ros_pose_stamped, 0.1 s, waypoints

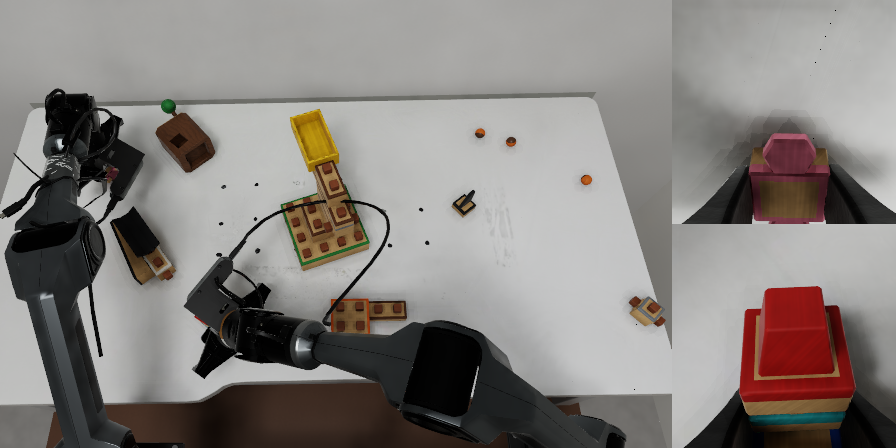R 224 200 25, 31 46 -83, 82 -58 -1, 31. L 536 451 20, 15 23 -96, -93 36 -6, 31. Camera -1 4 850, 44 0 -90, -2 -100 -1
right_pose: {position: {x: 0.2241, y: 0.2004, z: 0.0250}, orientation: {x: -0.851, y: -0.439, z: -0.255, w: 0.136}}
right_gripper: {position: 0.0309}
left_pose: {position: {x: 0.5356, y: 0.4505, z: 0.0197}, orientation: {x: -0.562, y: 0.815, z: 0.052, w: 0.127}}
left_gripper: {position: 0.0306}

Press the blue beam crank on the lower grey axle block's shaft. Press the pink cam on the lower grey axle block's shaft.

right_pose: {position: {x: 0.2231, y: 0.1604, z: 0.0750}, orientation: {x: -0.900, y: -0.351, z: -0.215, w: 0.147}}
right_gripper: {position: 0.0000}
left_pose: {position: {x: 0.5147, y: 0.4110, z: 0.0697}, orientation: {x: -0.584, y: 0.792, z: 0.046, w: 0.172}}
left_gripper: {position: 0.0000}
